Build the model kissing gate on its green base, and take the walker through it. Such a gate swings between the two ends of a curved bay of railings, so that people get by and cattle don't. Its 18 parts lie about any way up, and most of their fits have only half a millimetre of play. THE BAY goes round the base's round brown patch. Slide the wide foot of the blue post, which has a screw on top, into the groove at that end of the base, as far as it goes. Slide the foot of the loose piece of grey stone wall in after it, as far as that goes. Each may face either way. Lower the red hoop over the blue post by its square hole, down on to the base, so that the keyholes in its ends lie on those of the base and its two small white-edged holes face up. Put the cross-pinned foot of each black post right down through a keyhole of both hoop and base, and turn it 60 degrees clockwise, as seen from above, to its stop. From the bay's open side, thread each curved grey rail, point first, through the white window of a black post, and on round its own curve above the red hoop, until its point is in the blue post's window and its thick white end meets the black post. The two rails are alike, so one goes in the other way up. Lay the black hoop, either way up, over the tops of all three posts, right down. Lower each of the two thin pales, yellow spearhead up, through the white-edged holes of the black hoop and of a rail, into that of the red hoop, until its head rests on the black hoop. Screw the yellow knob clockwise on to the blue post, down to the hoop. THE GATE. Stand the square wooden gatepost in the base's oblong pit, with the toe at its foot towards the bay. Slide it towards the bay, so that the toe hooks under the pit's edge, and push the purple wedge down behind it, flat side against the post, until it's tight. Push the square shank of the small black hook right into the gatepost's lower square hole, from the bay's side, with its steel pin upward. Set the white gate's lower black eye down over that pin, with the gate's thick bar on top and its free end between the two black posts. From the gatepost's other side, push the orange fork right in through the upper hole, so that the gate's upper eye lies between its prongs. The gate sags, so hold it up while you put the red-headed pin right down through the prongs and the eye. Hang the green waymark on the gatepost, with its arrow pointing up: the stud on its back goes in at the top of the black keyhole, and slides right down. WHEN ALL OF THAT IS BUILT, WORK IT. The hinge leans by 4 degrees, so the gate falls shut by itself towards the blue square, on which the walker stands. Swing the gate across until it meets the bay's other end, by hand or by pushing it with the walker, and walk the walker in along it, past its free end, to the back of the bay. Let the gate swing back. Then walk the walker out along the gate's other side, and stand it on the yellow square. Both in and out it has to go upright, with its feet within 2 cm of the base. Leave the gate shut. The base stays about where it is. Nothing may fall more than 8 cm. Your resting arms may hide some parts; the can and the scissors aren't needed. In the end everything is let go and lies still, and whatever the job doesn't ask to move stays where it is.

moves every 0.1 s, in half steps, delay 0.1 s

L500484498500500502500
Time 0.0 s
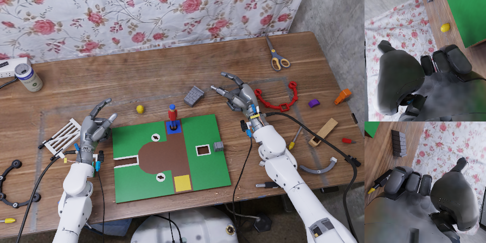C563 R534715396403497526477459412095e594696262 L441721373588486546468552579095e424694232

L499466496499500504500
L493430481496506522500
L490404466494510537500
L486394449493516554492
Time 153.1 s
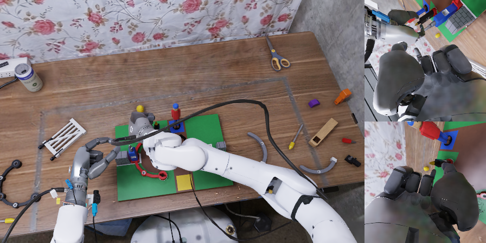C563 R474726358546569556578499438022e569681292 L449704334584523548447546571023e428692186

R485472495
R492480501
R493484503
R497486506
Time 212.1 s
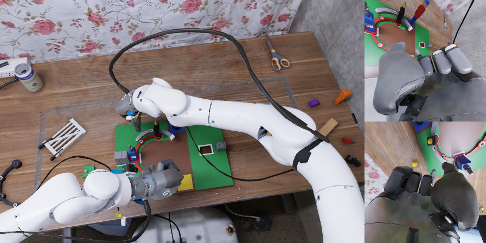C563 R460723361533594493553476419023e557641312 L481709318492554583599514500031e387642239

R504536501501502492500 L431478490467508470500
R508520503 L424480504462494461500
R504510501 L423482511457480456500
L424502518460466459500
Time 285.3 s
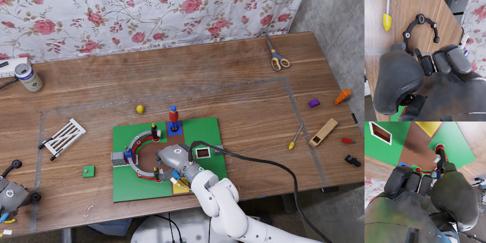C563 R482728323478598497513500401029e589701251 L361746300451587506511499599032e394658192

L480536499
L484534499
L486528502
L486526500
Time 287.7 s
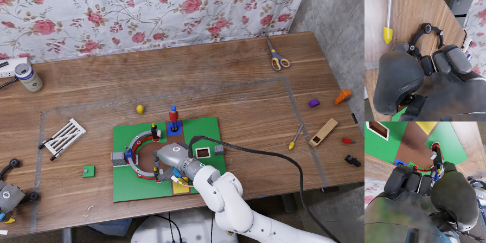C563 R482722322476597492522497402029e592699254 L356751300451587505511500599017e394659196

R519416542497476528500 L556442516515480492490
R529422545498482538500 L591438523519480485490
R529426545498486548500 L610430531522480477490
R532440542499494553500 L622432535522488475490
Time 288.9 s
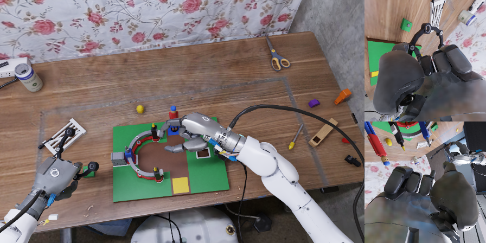C563 R488693333421559482536521409029e602696248 L420719315487596526509475596017e403668184

R503496505 L630458532499546516490
R501498504 L623464531496546526490
L611474527495542532490
L594482522496534534490
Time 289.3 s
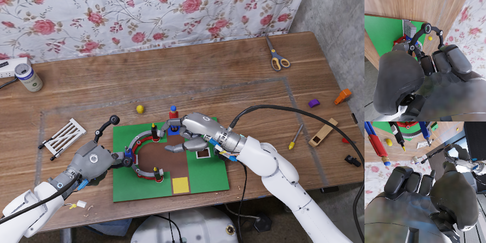C563 R488693333421559482536521409029e602696248 L444712321482594528542481589017e394663201

L580490518496530536490
L565504513497524532490e507526592
L557512512499518528490e521552579
L539516507499510516490
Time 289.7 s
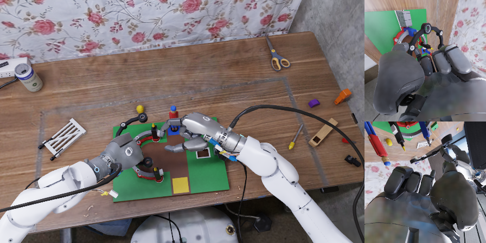C563 R488693334421559482536521409029e602697248 L458712325465589530560496580017e391660220

L524514504501506506490
L506512503
L504504501
hold
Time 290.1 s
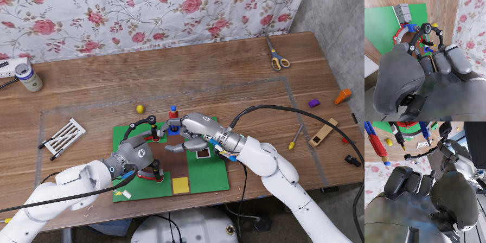C563 R488693334421558483536521409029e602697248 L462714325461587532563500578017e393664225

hold
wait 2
L498504500
L498508500
L498512498500502498490
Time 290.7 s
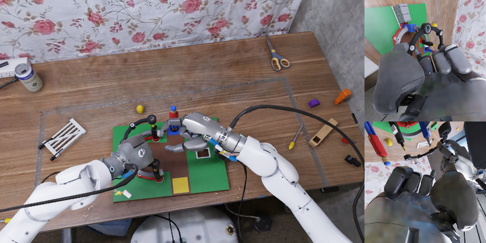C563 R488693334421558483536521409029e602697248 L462714325461586532563499578017e393665225

L501514496
L496516497
L496514499
L498516498
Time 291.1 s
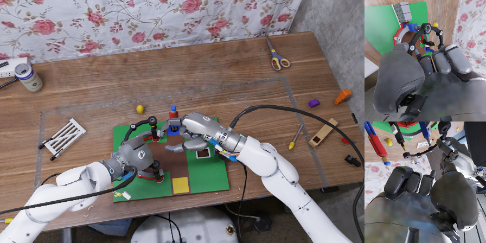C563 R488693334421558483536521409029e602697248 L462717325462587533564499577017e393665224

L500516498
L502516498
L500516498
L502516498
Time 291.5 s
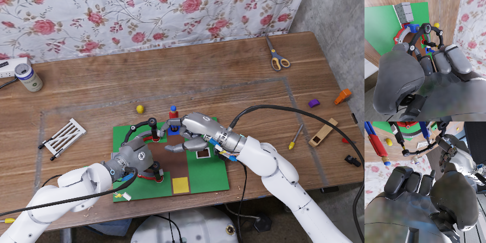C563 R488693334421558483536521409029e602697248 L462719325462586533564499577017e393666224

L502516498
L502516498
L500516498
L500514498
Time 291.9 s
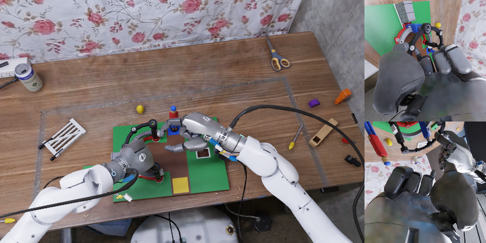C563 R488693334421558483536521409029e602697248 L462722325462587533564499577017e394667223

L500514498
L502508500
L500504500
hold
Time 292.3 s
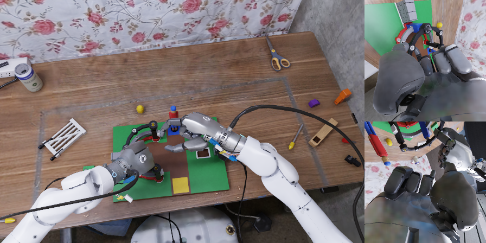C563 R488693334421558483536521409029e602697248 L462724325462587532564499577017e394667223

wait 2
L500504500
L502506500
L502510500
L502512500
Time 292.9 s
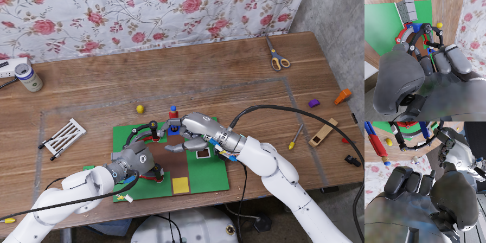C563 R488693334421558483536521409029e602697248 L462725325462587533564499577017e395668223

L500512498
L500512498
L502512498
L502510498
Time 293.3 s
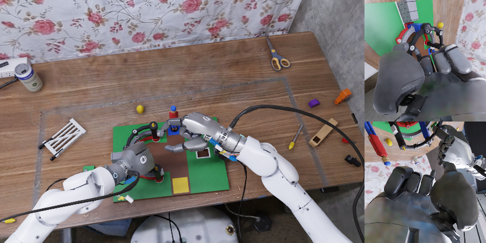C563 R488693334421558483536521409029e602697248 L462727325462587533564499577017e395669223

L502508498
L500504498
L500504498
L500504498
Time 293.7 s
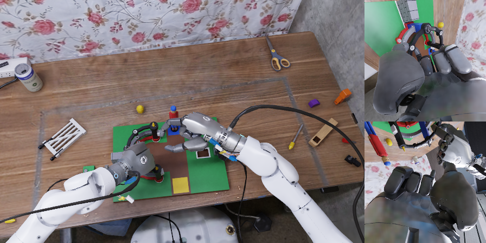C563 R488693334421558483536521409029e602697248 L462727325462587533563498577017e395669223

L500504498
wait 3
L500502498500500498520
L500502498500500498520
L498500500500500500514
L495496503
L497496504
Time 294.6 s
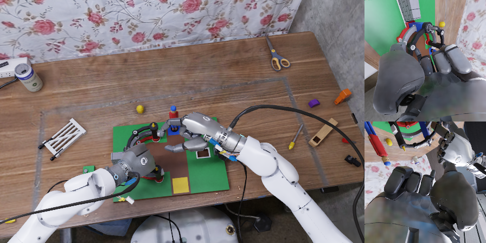C563 R488693334421558483536521409029e602697248 L462728325463587532563498577031e395669222

L500496502
hold
L502490498
L505484497
L509478493
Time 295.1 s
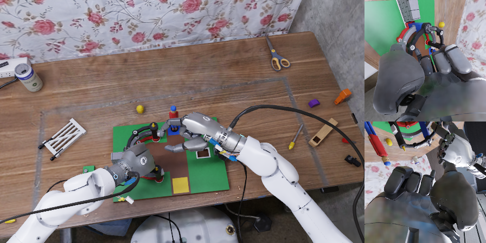C563 R488693334421558483536521409030e602697248 L462727324463587532563498577031e395669222

L512474492
L514468490
L516464489
L513470492
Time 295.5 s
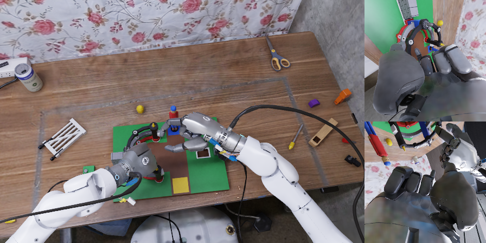C563 R488693334421558483536521409030e602697248 L465722322463587532563499577031e394668222

L509480495
L502490498
L502496498
hold
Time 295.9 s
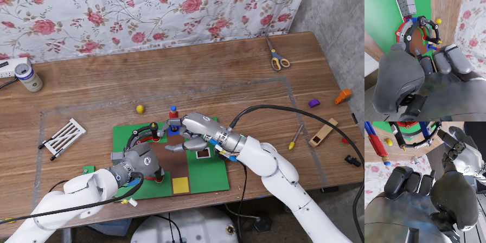C563 R488693334421558483536521409030e602697248 L466719322463587533564498577031e394667222

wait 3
L488492496500498500500
L475484492500494500500
L440490484500488500500
L413500473500482498500
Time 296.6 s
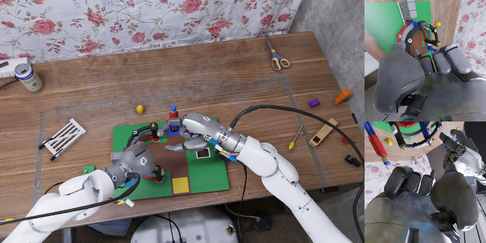C563 R488693334421558483536521409030e602697248 L462717320462587531561498579031e393664219

L394514466498478500500e497472408
L389520463498476500500e516510403
L372526462498474500500
L363526461498472500500
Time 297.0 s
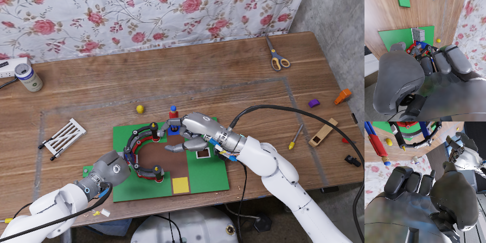C563 R488693334421558483536521409030e602697248 L442720314459588525549498587031e392659202

L361530456498472500500
L361532456498472500500
L363534457498472498496
L363534457498474498500
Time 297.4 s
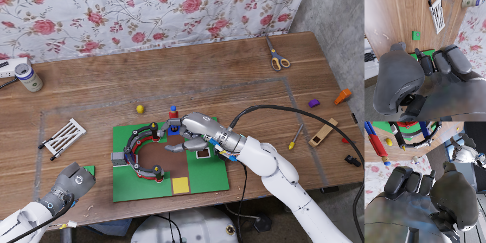C563 R488693334421558483536521409030e602697248 L416726306456588517532498595031e397661186

L363536457498474500500
L363536457498472500500
L368538455496472497500
L370540456496474497500
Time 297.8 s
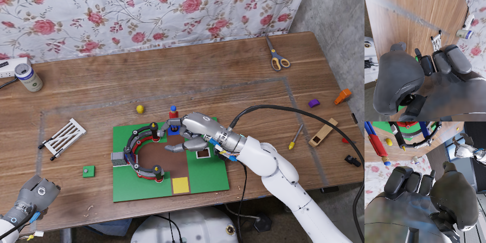C563 R488693334421558483536521409030e602697248 L389733298454589508515499599030e401661180

L381538460498476500500
L395538464498478500500
L419534474500484498500
L434532481500488498500
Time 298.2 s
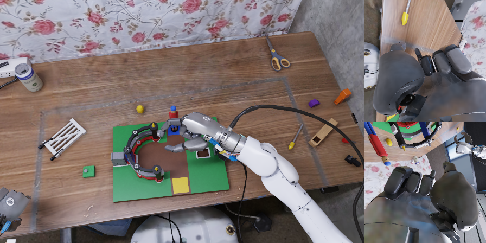C563 R488693334421558483536521409030e602697248 L367740290454589500500500600030e401662179

L462528487498492498500
L477522494
L492512499
L498506500
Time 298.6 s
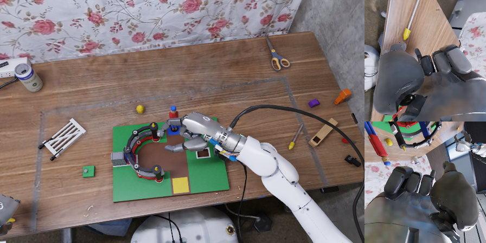C563 R488693334421558483536521409030e602697248 L359744288455589498495500600030e400662181

hold
hold
L496512497500498502500
L492520497
L488532496
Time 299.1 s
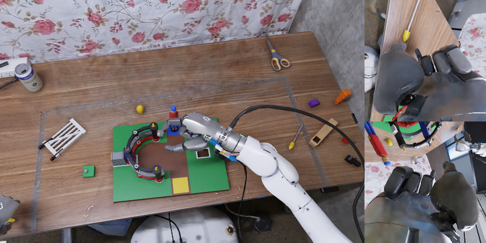C563 R488693334421558483536521409030e602697248 L358745288454589498495500600030e400663182

L483540495
L485536495
L488530496
L490524498
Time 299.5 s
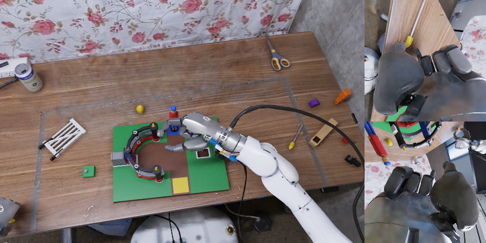C563 R488693334421558483536521409030e602697248 L356752288454589497494500600030e400664184

L490524498
L492520499
L494516499
L496508499
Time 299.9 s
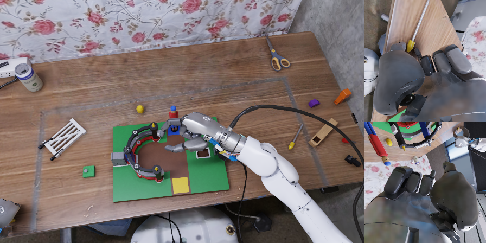C563 R488693334421558483536521409030e602697248 L354756288454589497494500600030e399665186

hold
hold
hold
L500502500500500500472
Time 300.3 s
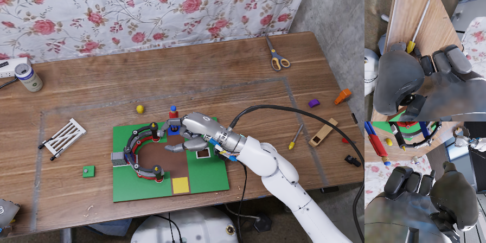C563 R488693334421558483536521409030e602697248 L353756287454589497494500600030e399665187

L500502500500500500472
L500500500500500500492
L500500500500500500492
L500500500500500500492
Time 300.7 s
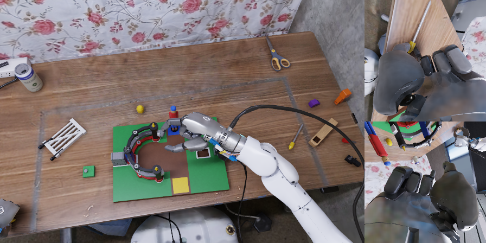C563 R488693334421558483536521409030e602697248 L353756287454589497494500600011e399665187

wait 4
L500484500
L500470500
L505452505500500498492
L511446510501500494492
L540434529505498483492
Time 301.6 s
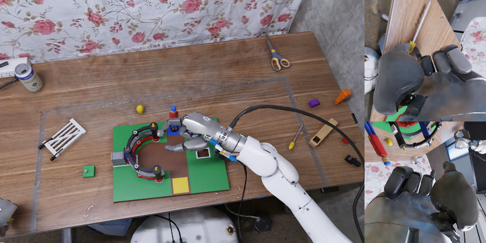C563 R488693334421558483536521409030e602697248 L354750288456590497494501600011e399664186

L565426545507496473492
L589422562508496465492
L598422571509496461492
L603426574509496459492
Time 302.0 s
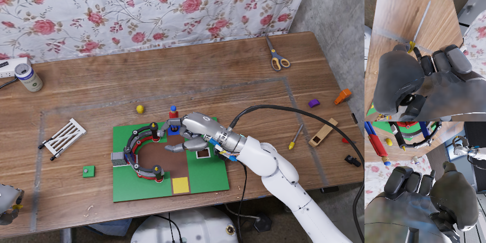C563 R488693334421558483536521409030e602697248 L369736297478597499490498599011e398663187

L605434572509496459492
L610440571509496459492
L612440572509496459492
L614442570507496459492
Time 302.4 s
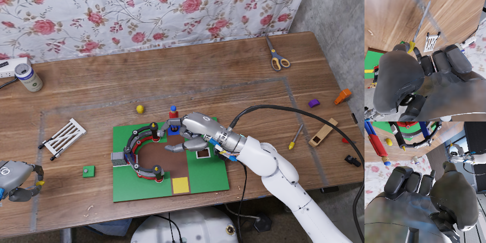C563 R488693334421558483536521409030e602697248 L391722312509599506485496599011e398666192

L616442570507496459492
L618444573509496459492
L620444573509496459492
L622444571507498457492
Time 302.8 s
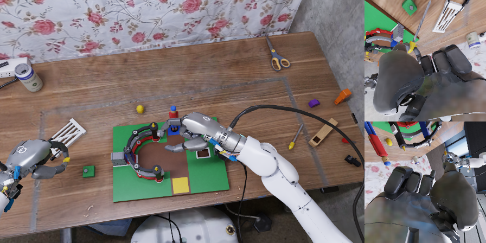C563 R488693334421558483536521409030e602697248 L413710327538592512478496598011e400673198

L624444572508498455492
L622448573510496455492
L624448574510496455492
L615456566509496459492e538544549
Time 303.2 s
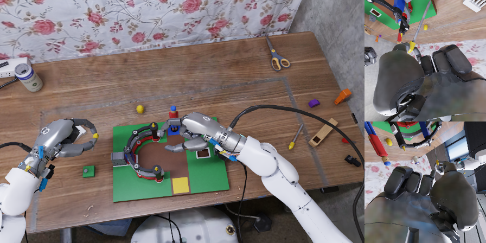C563 R488693334421558483536521409030e602697248 L436699342564574519473498596011e406682207

L605464560508498463492e541540547
L586486545505500468492
L569500536505498472492
L539516523501498484492
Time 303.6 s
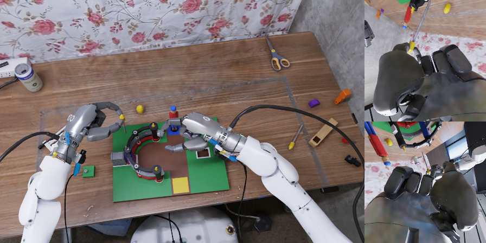C563 R488693334421558483536521409030e602697248 L455693353580555525470499596011e414690215

L521522510499500492492
L505512505
L504504501
hold
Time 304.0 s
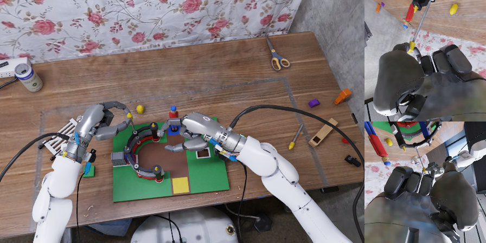C563 R488693334421558483536521409030e602697248 L458696355582551525470501595011e417693217

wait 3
L500502500
L498504500
L498510502
L500512500
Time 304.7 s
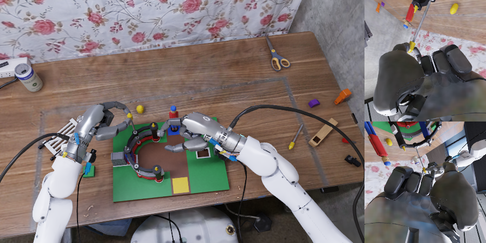C563 R488693334421558483536521409030e602697248 L458697355583550526470501595011e418693217

L500514500
L500516500
L500516500
L502514500
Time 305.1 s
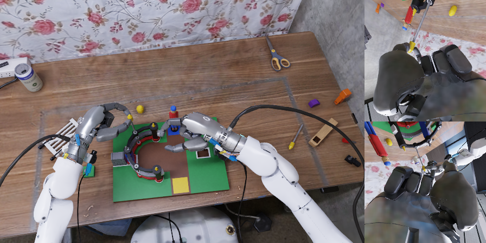C563 R488693334421558483536521409030e602697248 L458699355583550526470501595011e418693217

L502512500
L500512500
L500506500
hold
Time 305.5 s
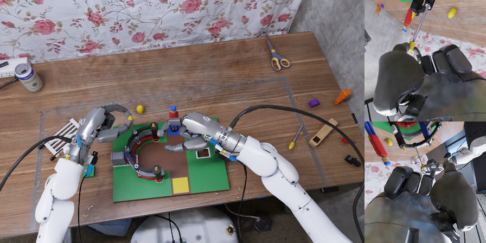C563 R488693334421558483536521409030e602697248 L458701355583550526470501595011e418693218

hold
hold
L502504500502500502507
L502508500
L502512498
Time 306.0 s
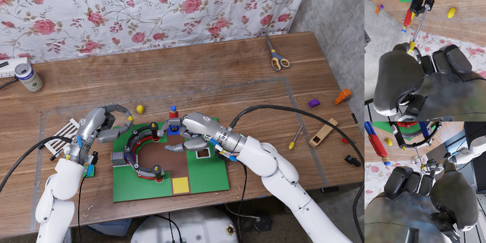C563 R488693334421558483536521409030e602697248 L458702355582551526470500595011e418693218

L500516500
L500516500
L500516500
L500516500
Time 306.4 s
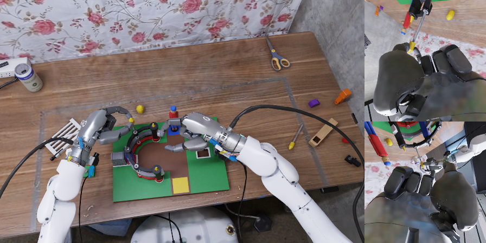C563 R488693334421558483536521409030e602697248 L458704355582551526470500595011e419694218

L500516500
L500516500
L500514500
L500516500
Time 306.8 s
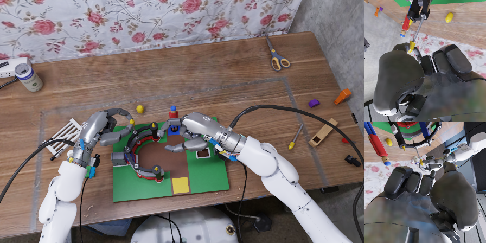C563 R488693334421558483536521409030e602697248 L458707355582551526470500595011e419694218

L500516500
L500516500
L500516500
L500516500
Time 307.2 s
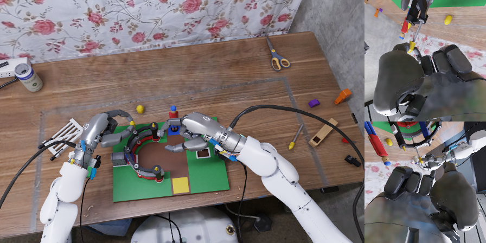C563 R488693334421558483536521409030e602697248 L458710355582551526470500595011e420694219

L500516500
L500514500
L500514498
L500508498
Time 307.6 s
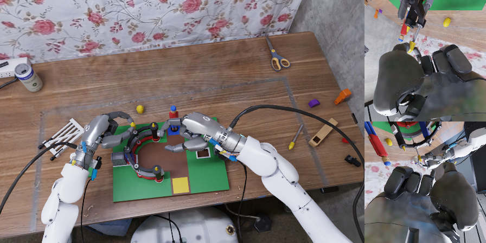C563 R488693334421558483536521409030e602697248 L458712355582551526470500595011e420694219

L500504500
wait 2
L502512500
L502520500
L500526500
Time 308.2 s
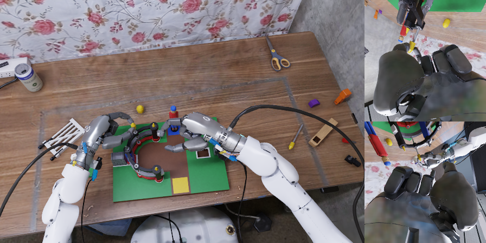C563 R488693334421558483536521409030e602697248 L459714355582551526470500595011e421695220

L500528500
L500530500
L500532500
L500526500
